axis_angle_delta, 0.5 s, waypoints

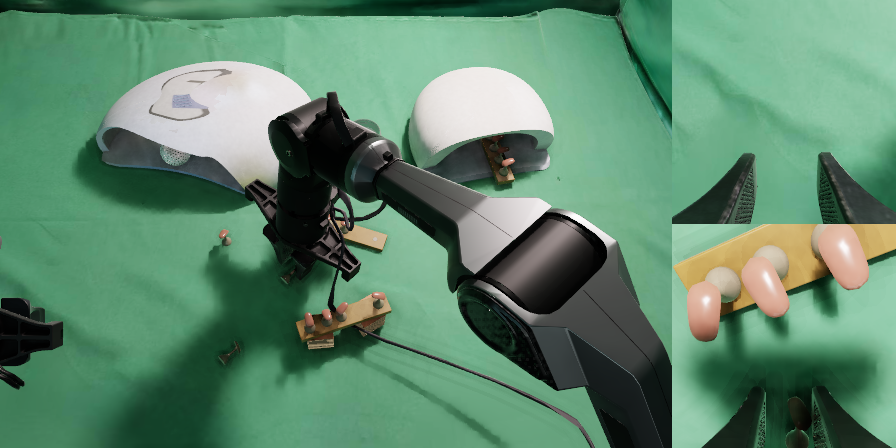R 336 34 15, -11 13 -99, -68 -73 -3, 22. L 209 282 153, 50 0 -86, -2 -100 0, 30. Camera -1 -13 681, 50 0 -86, -1 -100 0

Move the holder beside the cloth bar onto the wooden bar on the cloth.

right position: 0.3 0.3 -0.2; rotation: 0.75 -0.65 0.11 1.7; gripper: 0.9
left position: 0.0 -0.1 0.0; rotation: -0.42 0.52 -0.74 0.2; gripper: 3.0
